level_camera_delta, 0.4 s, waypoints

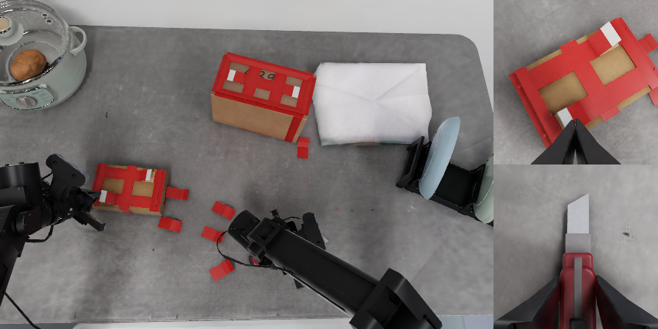R 160 861 90, 46 88 12, 29 -2 -96, 28. L -279 771 184, 33 85 41, 82 -4 -57, 0. Camera 880, 5 95 32, 100 -5 0

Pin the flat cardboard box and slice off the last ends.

R506500500501500495524 L496499503501498502500
